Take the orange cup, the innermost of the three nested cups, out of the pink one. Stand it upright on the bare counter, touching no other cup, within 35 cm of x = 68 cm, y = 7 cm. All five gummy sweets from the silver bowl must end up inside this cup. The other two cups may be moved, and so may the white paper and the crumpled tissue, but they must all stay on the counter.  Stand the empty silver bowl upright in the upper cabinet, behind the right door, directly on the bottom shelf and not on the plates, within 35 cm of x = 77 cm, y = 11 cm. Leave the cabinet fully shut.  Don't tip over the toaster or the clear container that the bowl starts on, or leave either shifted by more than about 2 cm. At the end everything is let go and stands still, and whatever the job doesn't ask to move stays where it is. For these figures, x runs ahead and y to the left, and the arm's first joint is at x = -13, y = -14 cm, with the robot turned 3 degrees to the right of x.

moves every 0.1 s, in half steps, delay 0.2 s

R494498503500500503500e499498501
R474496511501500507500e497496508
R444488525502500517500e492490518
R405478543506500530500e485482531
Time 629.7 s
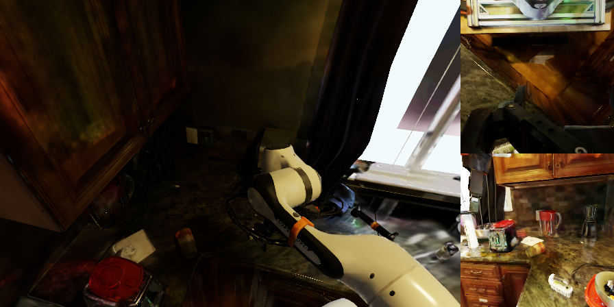C538 R536678353506597475409495458088e580624264

R368464561506500541500e479476545
R339450575508500550500e473470559
R316434591507502557500e467466573
R300418603507506562500e461464584
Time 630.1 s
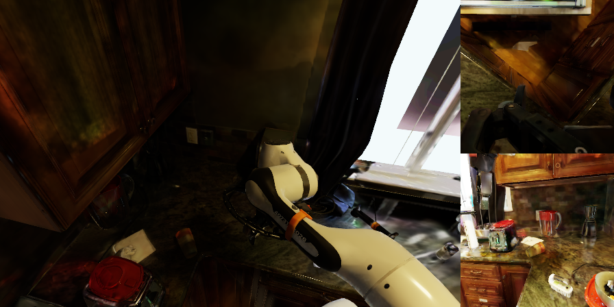C538 R523676358492597478411483458088e578623267

R291402617506510568500e456464594
R287388630505514572500e452466600
R292374641505518575500e449470606
R302364651503524577500e446476609
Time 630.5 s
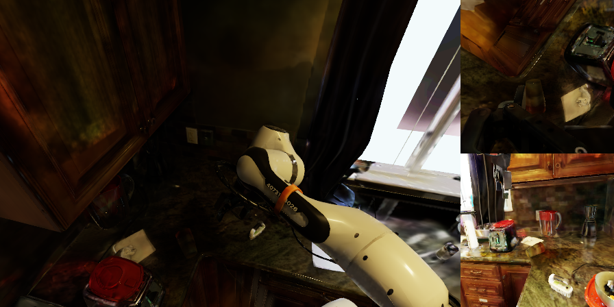C538 R494664372459590483419456461088e574618277

R318360660502528575500e444482610
R337360668498532574500e443488612
R358366673495536571500e442494610
R380376676492538568500e443500609
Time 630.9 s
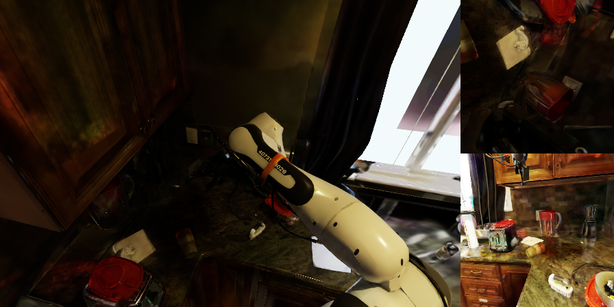C538 R465645393425566493438427470088e567615290

R404392675490540562500e443506603
R424408670488540558500e446510597
R442426660486538552500e449514589
R458442644486536546500e454516582
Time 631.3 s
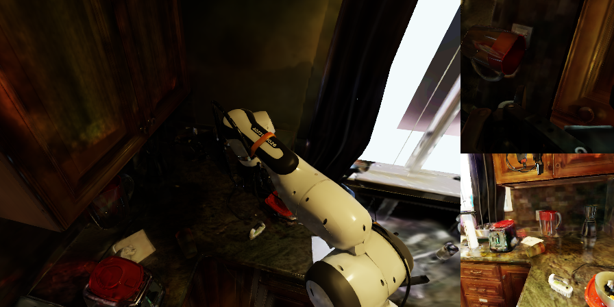C538 R448627418407537509462409485088e559615304

R469456628485534539500e460516571
R478468608486530532500e464516558
R483476584491524525500e472514546
R487480559494516517500e479510533
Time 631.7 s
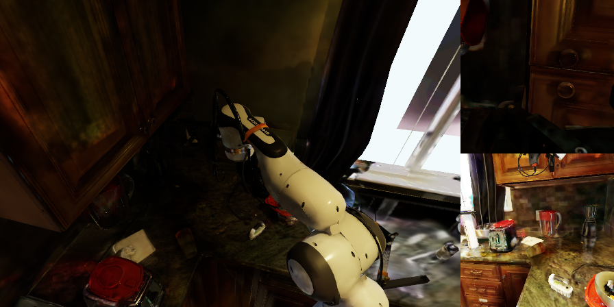C538 R443620439405517524482402498088e554616315

R490484537497510511500e487508521
R492484521500506508500
R495486513500504506500
R495488510
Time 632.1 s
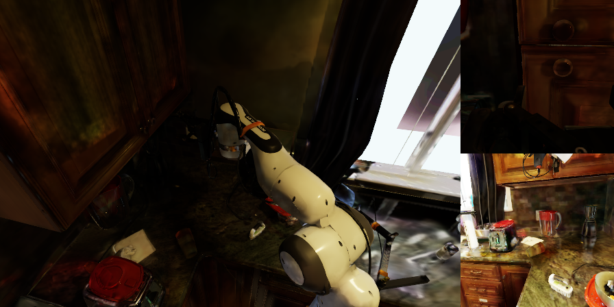C538 R442619447405511531490401503088e551618319

R496488507
R496490507
R496492507
R496496504
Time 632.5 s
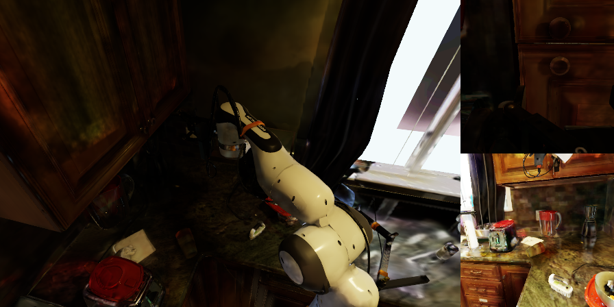C538 R442618447406510531491400503088e551618320

R497498503
R499500501
hold
hold
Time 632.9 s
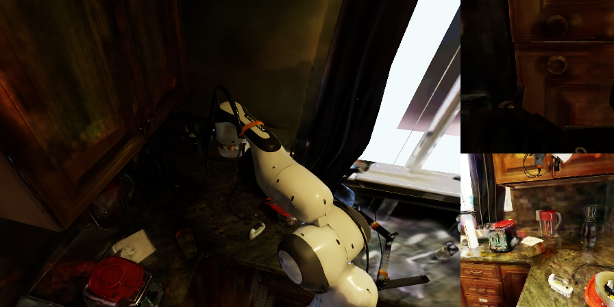C538 R441618448406509532492400504088e550618320

hold
R476502506501500499467
R449506513501500499467
R429508518501500499469
R424510519500500500479
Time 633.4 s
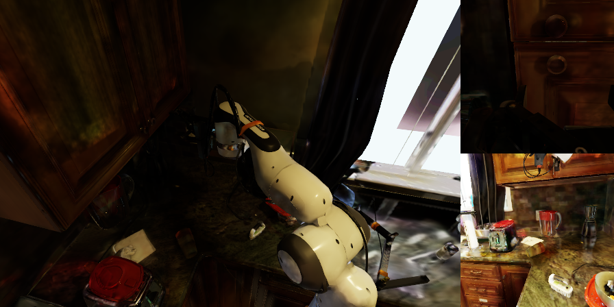C538 R440617448406509532492400503081e550618321

R434510521500500500488
R458506520
R470500518
R476498515
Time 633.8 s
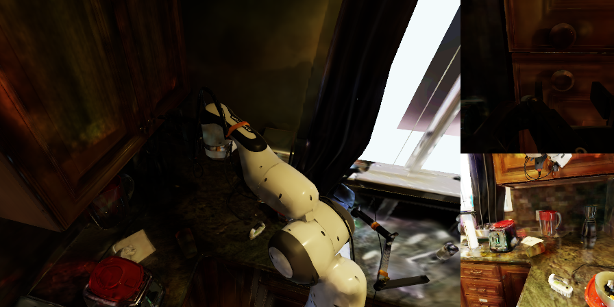C538 R430619449406508532492400503055e545621326

R476498512
R476500509
R479502509
R479502509
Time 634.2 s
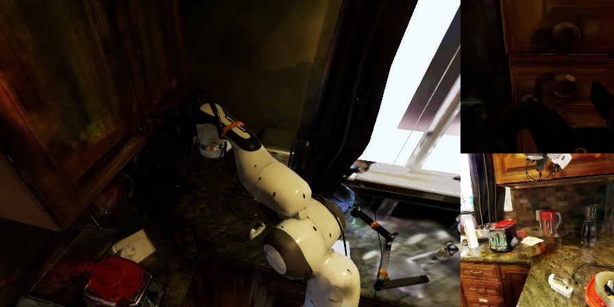C538 R426619451406507533493400502055e542622329

R481502509
R483502508
R489502505
R493502504
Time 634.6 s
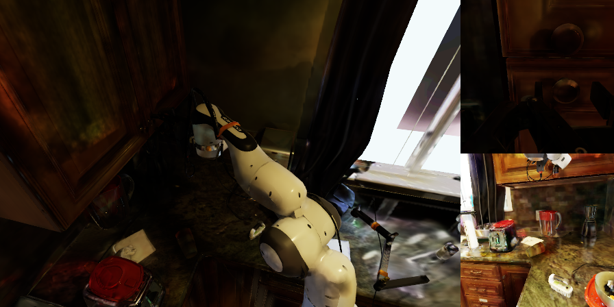C538 R423619452406507533494400502055e541624330

R497502503
hold
hold
R501504501
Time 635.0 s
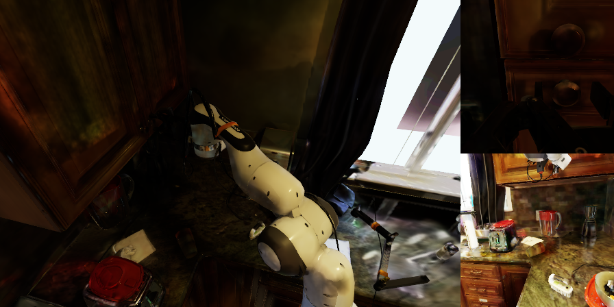C538 R421619452406506533494400502055e540624331

hold
R500502500497500497460
R500502500499500499460
R500502500500500500460
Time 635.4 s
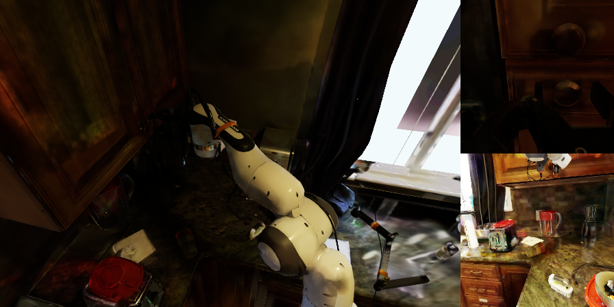C538 R421619453406508533492400503053e540624331

R500502500500500500460
R500502500500500500467
R500502500500500500470
R500502500500500500470
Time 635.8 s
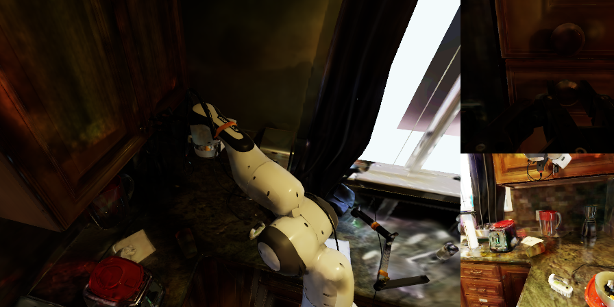C538 R421619453406509533492400503031e540624331

R500502500500500500470
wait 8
R513502499
R526502498500498500490
R550502494
R575502492500494500490
R605504492500492500490
R626502494500494500490
R619502495
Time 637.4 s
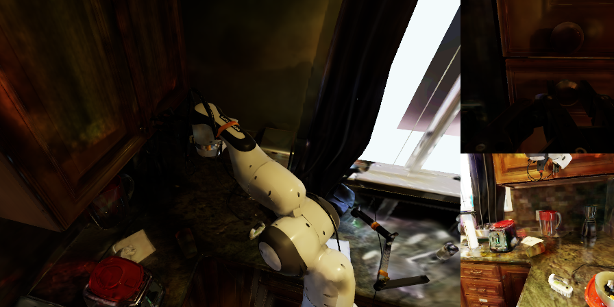C538 R424619452405509531491400503031e541624331

R624502501501498501490
R626502505
R626502508503498503490
R628502514
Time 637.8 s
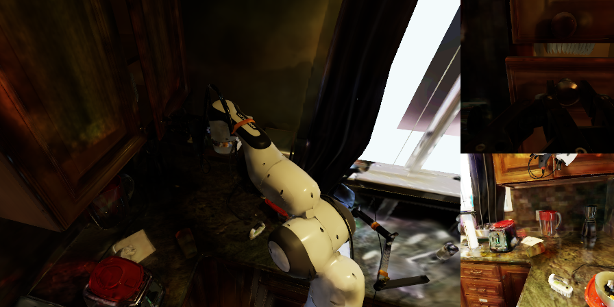C538 R436619451404511527490401504031e547621327

R630502518504498504490
R624502521
R622502528504498504490
R621502532
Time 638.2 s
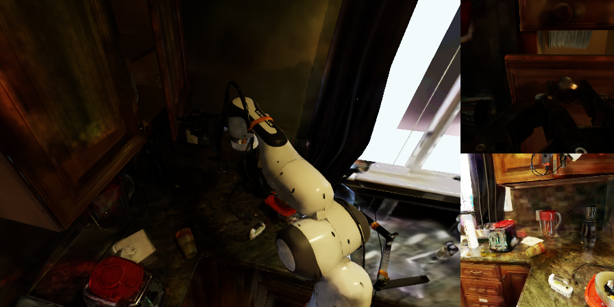C538 R450619452403511523489401504031e551619325

R614502533504500504490
R612502537504500504490
R608502541504498504490
R599502541504496504490
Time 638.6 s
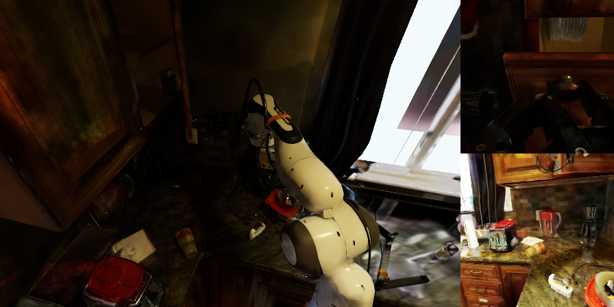C538 R466619456403511521490401504031e555619325

R594502544504494504490
R586502545504492504490
R577502543503492503490
R557502534503492503490
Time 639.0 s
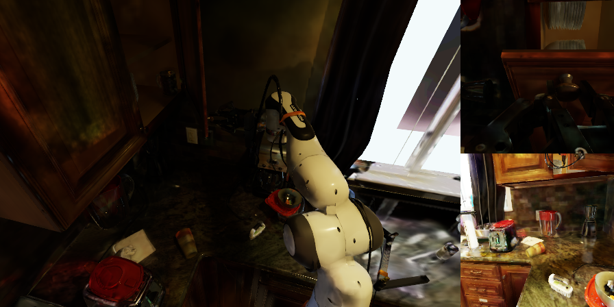C538 R480619461403510521490401504031e557620328

R546504531503492503490
R539504527503494503490
R536504527503494503490
R532504525501494504490
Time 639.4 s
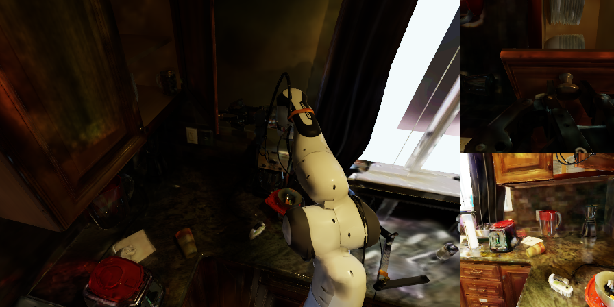C538 R489619466402511519490401503031e558622334

R528504523501496504490
R526504522501496504490
R525504521501496504490
R522504520501496504490
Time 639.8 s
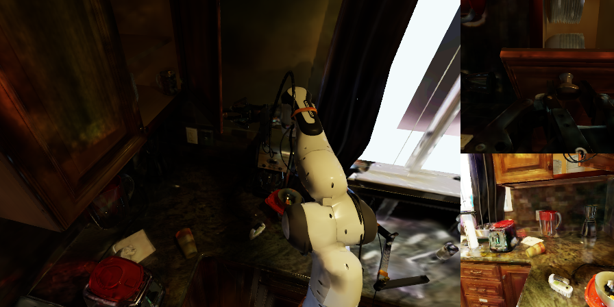C538 R493619468402511517489401502031e559624337

R522504520501496504490
R518504516503498506490
R512504513503498506490
R507504510501498507490
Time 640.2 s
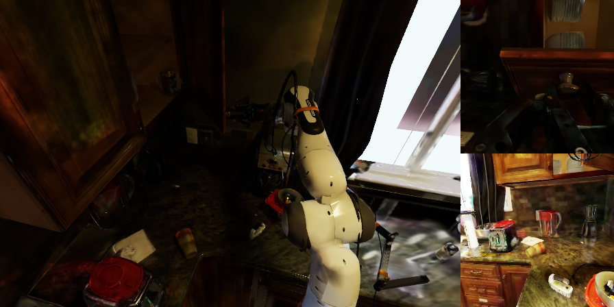C538 R496619470402511516489401502031e559625340

R505504509500498506490
R504504507500498506490
R504504507500498506490
R504504507500498506490
R504504507500498506490
R504504507500498506490
R504504507500498506540
R504504507500498506540
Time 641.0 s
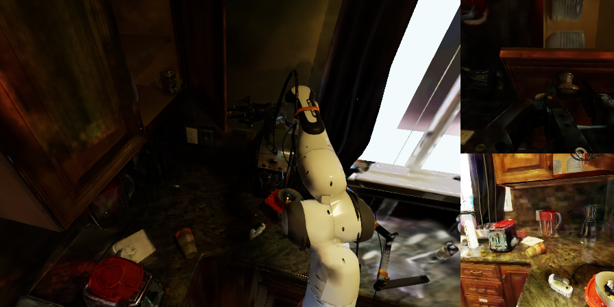C538 R496619471402511517489401502031e559626340

R504504507500498506540
R504498504503498506540
R506486500504498507540
R506482495504498504532
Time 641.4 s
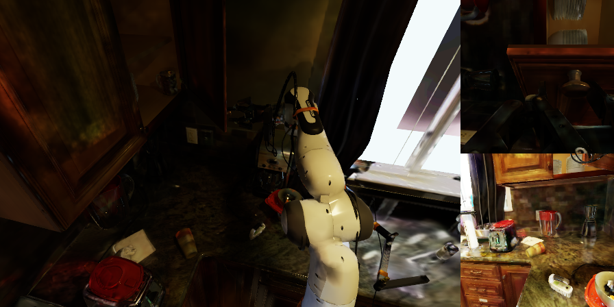C538 R496622472402511516489401504052e559626341

R505486490506496503523
R502492490504496502515
R502498493503498500506
R502502496
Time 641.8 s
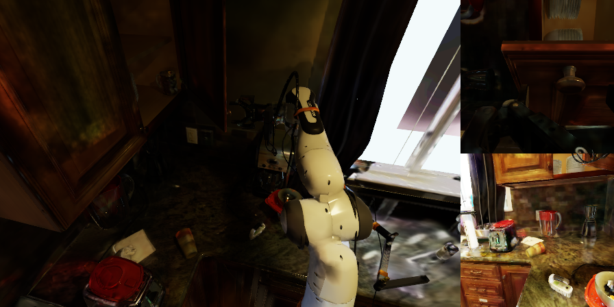C538 R497620472402509516491400502085e559627342

R500502497
R500502497
hold
hold
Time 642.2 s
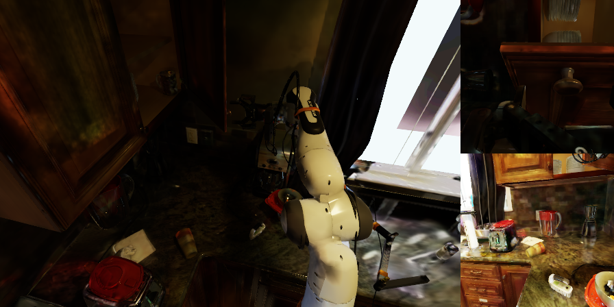C538 R497619472402509516491400501088e560627342

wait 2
R531500492
R560498488
R563498488
R563506468506494495500
R554516446513488490500
R522534430520482486500
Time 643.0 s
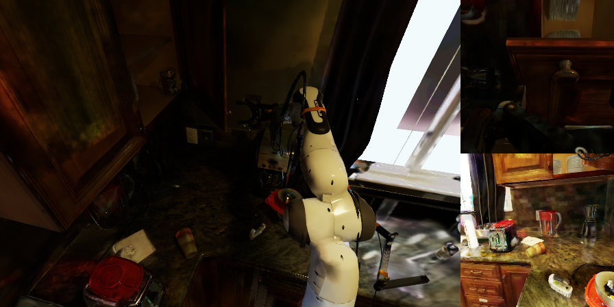C538 R504619471402509515491400501088e561626342

R495550419525478482500
R479548429522480482500
R468554428523478484500
R461558427523476484500
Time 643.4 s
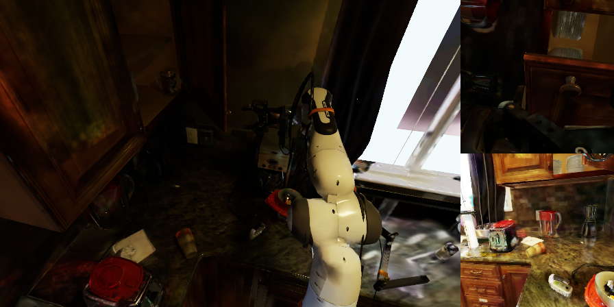C538 R509623463401513507487401489088e563625340

R465554434522478485500
R462560434522478488500
R461564435524476491500
R465562440523476492500
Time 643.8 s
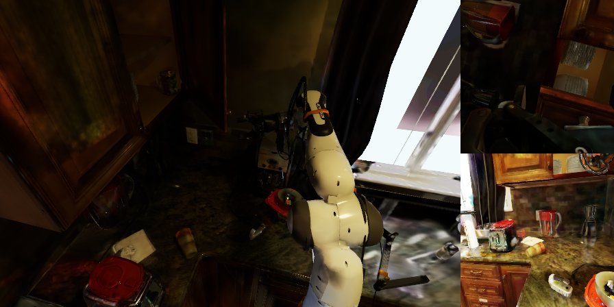C538 R504630454402519496483405476088e562624338

R462568439523474492500
R462572439523474492500
R463568444523476492500
R462570445523476492500
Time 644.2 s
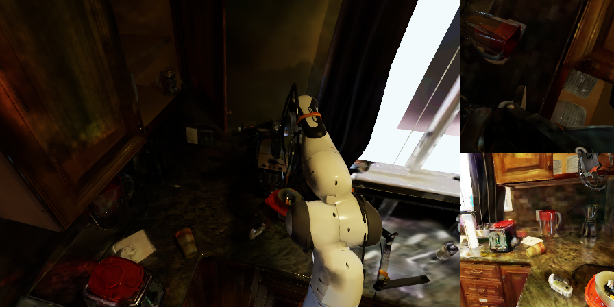C538 R499639446404522485485409462088e561624337

R459574445524474494500
R461572446524474494500
R461576446524474494500
R459580448524474494500
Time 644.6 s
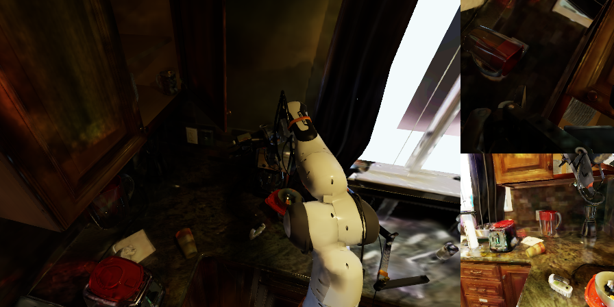C538 R493649439407526475489414450088e560624337

R459582451524474494500
R459584454524472494500
R459586456524472494500
R459588459524472494500
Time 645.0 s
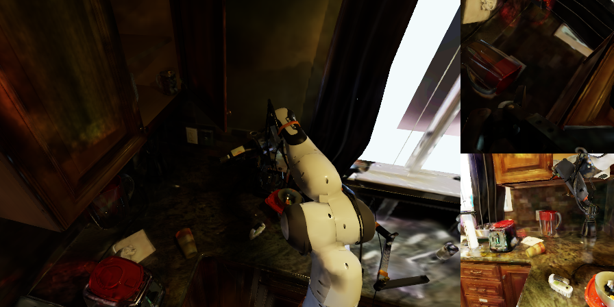C538 R487660431411530466496420440088e558624338

R459588459524472494500
R459590462527472494500
R460586466527474494500
R459586468527474494500
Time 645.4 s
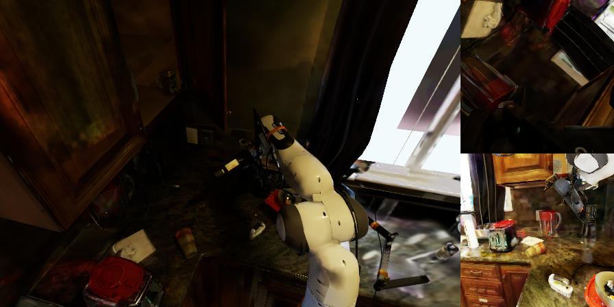C538 R481672424417535456506427432088e555625339

R458588470528472495500
R463580475528476495500
R461584476530474497500
R461586476531470495500
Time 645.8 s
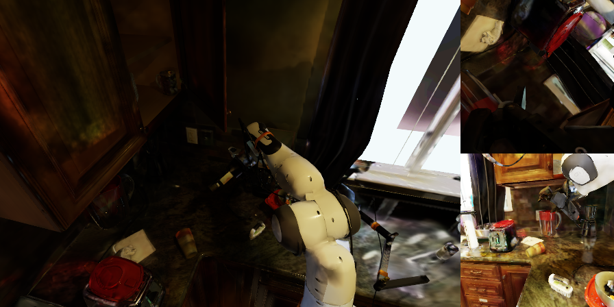C538 R475683417425540448517435426088e552627341

R468574484527476497500
R465576483530472497500
R465582483533468500500
R464586485535462500500
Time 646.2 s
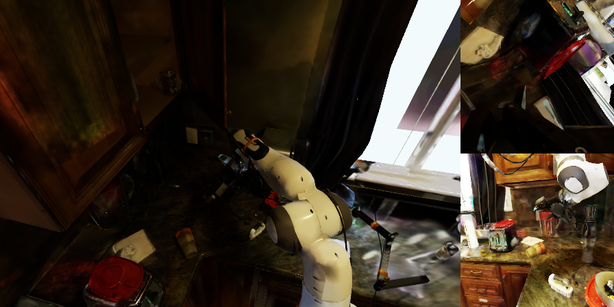C538 R470693412433545442529444423088e549628343

R461586488538458500500
R461582496538456500500
R462574503538456503500
R464568512538456503500
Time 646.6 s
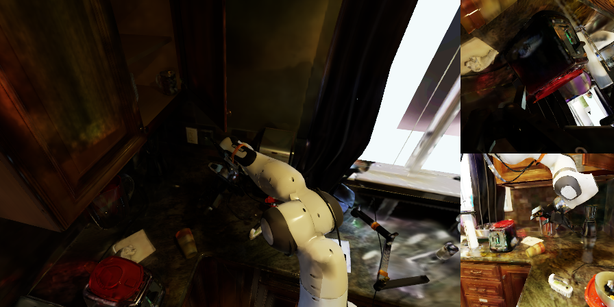C538 R466705406444552436546455423088e545631345

R467564517537456504500
R468560522538454505500
R468556525538454505500
R468552530538454505500
